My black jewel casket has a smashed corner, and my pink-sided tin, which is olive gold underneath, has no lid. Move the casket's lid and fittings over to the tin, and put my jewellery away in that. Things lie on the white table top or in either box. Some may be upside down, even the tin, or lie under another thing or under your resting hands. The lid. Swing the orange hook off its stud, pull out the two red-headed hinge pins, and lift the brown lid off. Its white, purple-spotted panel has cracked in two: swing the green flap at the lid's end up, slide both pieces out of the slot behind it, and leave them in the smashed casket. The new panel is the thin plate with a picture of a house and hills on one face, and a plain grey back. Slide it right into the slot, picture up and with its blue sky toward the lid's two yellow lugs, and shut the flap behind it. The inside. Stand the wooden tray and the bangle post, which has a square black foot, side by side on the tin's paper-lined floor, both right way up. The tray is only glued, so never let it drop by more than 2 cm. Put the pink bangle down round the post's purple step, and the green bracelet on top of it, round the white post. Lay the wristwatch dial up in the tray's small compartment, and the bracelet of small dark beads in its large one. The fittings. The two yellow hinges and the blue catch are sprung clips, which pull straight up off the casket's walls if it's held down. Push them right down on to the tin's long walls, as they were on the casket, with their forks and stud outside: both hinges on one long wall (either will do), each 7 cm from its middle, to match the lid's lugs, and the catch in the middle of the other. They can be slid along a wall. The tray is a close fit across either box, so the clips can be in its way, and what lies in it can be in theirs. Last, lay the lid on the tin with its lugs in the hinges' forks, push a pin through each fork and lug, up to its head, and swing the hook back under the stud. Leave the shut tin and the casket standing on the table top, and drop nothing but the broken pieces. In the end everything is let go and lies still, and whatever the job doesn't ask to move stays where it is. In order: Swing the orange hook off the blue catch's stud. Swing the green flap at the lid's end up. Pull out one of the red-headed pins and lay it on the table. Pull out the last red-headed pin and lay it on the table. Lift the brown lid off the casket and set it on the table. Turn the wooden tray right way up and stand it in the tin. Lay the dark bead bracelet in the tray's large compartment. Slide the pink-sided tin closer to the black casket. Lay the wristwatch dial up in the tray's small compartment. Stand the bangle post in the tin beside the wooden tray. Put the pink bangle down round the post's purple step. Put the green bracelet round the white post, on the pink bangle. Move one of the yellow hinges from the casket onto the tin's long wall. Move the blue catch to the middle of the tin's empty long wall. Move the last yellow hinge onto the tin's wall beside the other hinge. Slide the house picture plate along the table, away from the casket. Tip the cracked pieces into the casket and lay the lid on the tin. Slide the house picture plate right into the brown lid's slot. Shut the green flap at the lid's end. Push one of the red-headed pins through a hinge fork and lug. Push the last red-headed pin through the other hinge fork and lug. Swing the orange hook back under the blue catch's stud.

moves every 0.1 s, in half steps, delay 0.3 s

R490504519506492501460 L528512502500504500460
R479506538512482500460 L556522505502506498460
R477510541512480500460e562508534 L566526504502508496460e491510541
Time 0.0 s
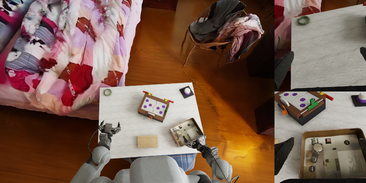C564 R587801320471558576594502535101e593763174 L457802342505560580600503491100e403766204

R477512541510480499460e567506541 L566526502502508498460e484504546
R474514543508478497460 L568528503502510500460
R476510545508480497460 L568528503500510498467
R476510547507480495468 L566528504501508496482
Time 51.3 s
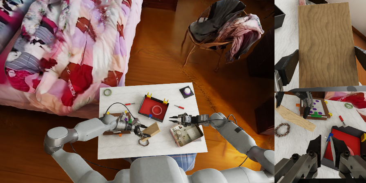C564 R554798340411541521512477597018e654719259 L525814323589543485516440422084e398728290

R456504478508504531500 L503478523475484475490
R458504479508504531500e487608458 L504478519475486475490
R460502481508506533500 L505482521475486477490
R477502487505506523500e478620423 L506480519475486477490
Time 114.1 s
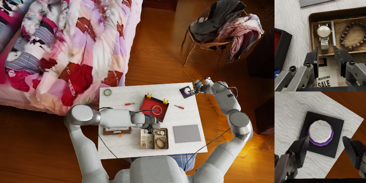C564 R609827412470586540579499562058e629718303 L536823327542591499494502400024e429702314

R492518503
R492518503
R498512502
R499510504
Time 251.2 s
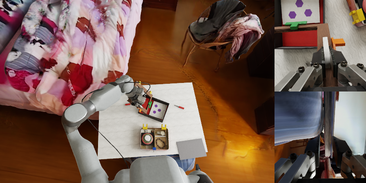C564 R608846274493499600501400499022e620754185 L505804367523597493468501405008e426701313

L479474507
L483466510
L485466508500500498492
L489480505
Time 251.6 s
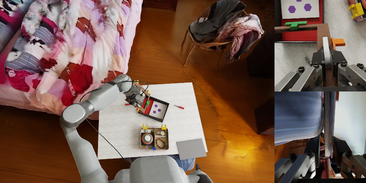C564 R608846274493499600501400499022e620754185 L501802368522597493468501405008e424700312

L493494505
hold
hold
hold
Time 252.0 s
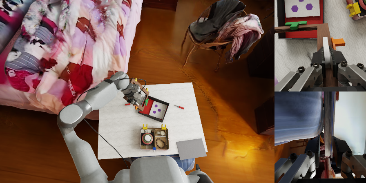C564 R608846274493499600501400499022e621753185 L499797369523597493468501405008e423697310

hold
R517492512502490500500
R535484523502480498500
R550480533501476496500
R548480532500476498500e533486526
R532486534500482498500e514496514
R525492538500492498500
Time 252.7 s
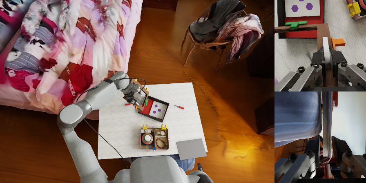C564 R612844276484499599501400499022e625752188 L499797369523597493468501405008e423697310

R509494525
R499496524
R495500526e489510493
R496498530e485512490
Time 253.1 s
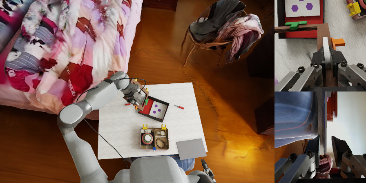C564 R617842282473499596501400500022e629750192 L499797369523597493468501405008e423697310

R499496520
R498496516
R496498516
R498498518
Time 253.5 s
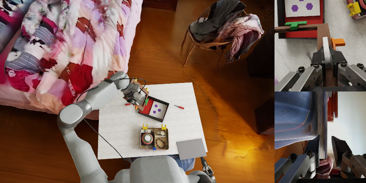C564 R616842286473500596501400500022e628751191 L499797369523597493468501405008e423697310

R498498518e487512492
R498498518e483512490
R500496518
R500496512
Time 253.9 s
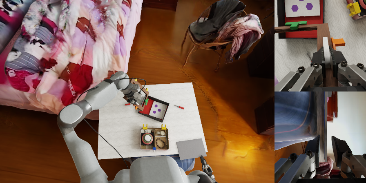C564 R615842288473500596501400500022e628752191 L499797369523597493468501405008e423697310

R499498508
R501500506
R501500504
R499500504
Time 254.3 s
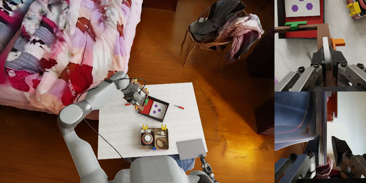C564 R615842290473499596501400500022e626753190 L499797369523597493468501405008e423697310

hold
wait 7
R502500500502500498478
R502500500502500500478
R502500500500500500488
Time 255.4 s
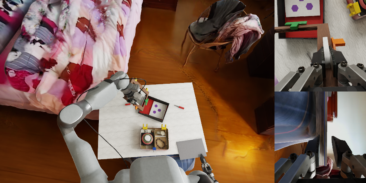C564 R615842290473499596501400499022e626753190 L499797369523597493468501405008e423697310

R500498498
hold
hold
hold
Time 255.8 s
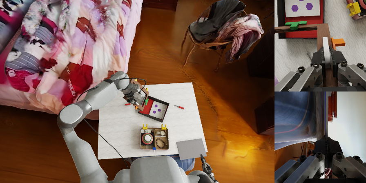C564 R615842290473499596500400499004e626753190 L499797369523597493468501405008e422697310

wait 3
R499472504 L504504497511502493492
R499446508 L511506493522504489492
R492450533498498500497 L510508483520506488492
R487468557494498499497 L512506481518506488492
R485470567 L512506485517504490492
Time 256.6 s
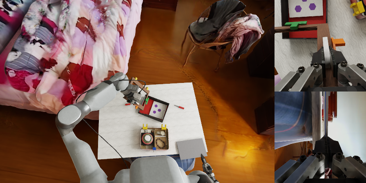C564 R616838291473499596500400499004e627751190 L499797370525597499468508406008e420698309

R485474567496498501497e509492505 L510506485515504490492
R487480569494500501497 L512506485515504490492
R489476573496500499497 L509506489517504490492
R488482545 L507504489509504493492
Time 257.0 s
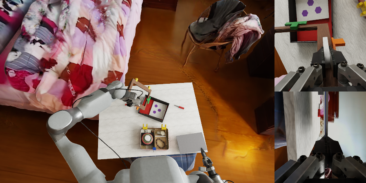C564 R614832301473503596499400503004e631745190 L501798369533594512466523409008e411700303

R490482547498498500497 L507504489509504493492
R490488559494500499497 L509504495515502492492
R486476575496498499497 L510508487515502490492
R488482547 L506508487509502495492
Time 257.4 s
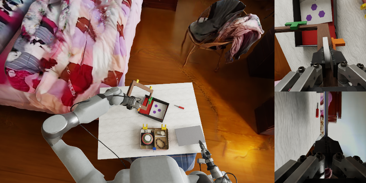C564 R612829313473507596499400507004e633744192 L503799367539590520465534413008e406702299

R490482547498498500497 L503508488509504495492
R490486559494500499497 L509504493515504492492
R486472577496500499497 L507508489515502490492
R490480547 L506508487509502493492e482520482
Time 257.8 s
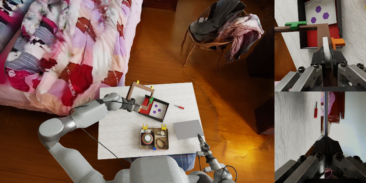C564 R611827324472510595499401510004e636744196 L504800367544585528466545417008e401704295

R488480545494498499497 L505506489509502493492e482522482
R489484557488498498497 L509502493515504490492
R485466573490496499497 L509506489517504490492
R488476545 L505508489509502495492
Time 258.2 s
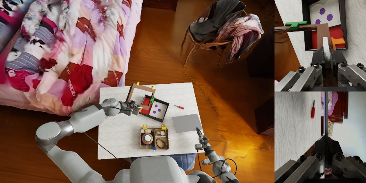C564 R609824335472515595498401515004e638744200 L506801366549580535467554423008e398708292

R488474545490498497497 L508508487509502493492
R487478553480500497497 L509502493515504490492
R481458568482496498497 L506512487515504490492
R478458566478496497497 L508512487517504490492
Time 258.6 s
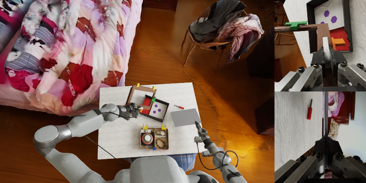C564 R607821345472523593497403523004e643742206 L507801365554573542469564430008e395711288

R481454566474496495497 L510512485520504488492
R482458550482496496497 L508510485513502492492
R484460546480496495497 L508512485513502490492
R484466546468496496497 L511506489524504485492
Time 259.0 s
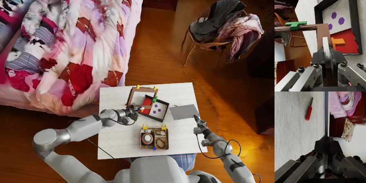C564 R605816356472540587495409541004e648737216 L509802365560562550472575441008e392715285

R483444558469496494497 L510518483524506485492
R483448552469496494497 L508520483522504487492
R487452543469496494497 L508516487524504487492
R495458538467496494497 L510516485524504487492
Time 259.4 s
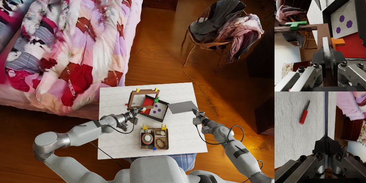C564 R601809365471558576492420559004e653727231 L512803363567548557478586454008e391720282

R498460530465496493497 L510518485524504485492
R501460526465496491497 L510518487524504485492e510552497
R499462520467498492497 L507520489524504487492
R502464516467498492497 L507514491524504487492
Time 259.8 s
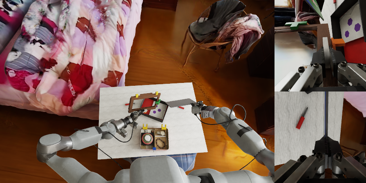C564 R597800372470576557489438577004e654705254 L514804361573528562486595472008e392728282

R501464510465498493497 L509512491524504485492
R503462510467498494497 L509514491524504485492
R501462510467498494497 L503514494513502494492
R501462508467498494497 L498510502
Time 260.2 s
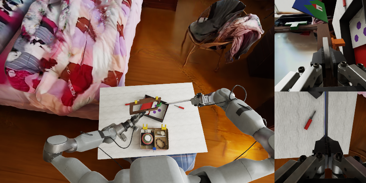C564 R595793373473590534484461591004e645687273 L517805358578508562496600491008e395737282

R493466507470498494497
R489472507476500495497
R487480504480500495497
R495488505488500498497
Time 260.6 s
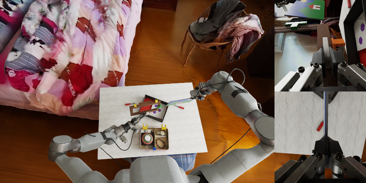C564 R593785373476597509481486597004e634679288 L518807357579500561501600499008e398743283

R494494503
R492498499e487486504
R486498496e485482504
R492498497
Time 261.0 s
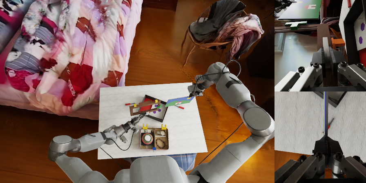C564 R591781373477597497480498598004e626677296 L518807357579500561500600499008e398743283

R492496497
R490496499
R490496499
R492496501
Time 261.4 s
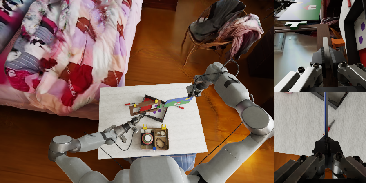C564 R588782372477597497480499598004e624675297 L518807357579500561500600499008e398743283

R496496501e490490503
R500496502e492492503
R506498501
R504498501
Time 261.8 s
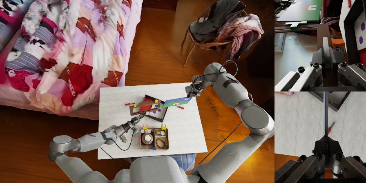C564 R586781372477597497480499598004e624674297 L518807357579500561500600499008e398743283

R504498501
R504498501
R504496502
R504496502
R504498501
R502498500
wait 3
R496500499498500500497
R490500499
R486502498
R490502497
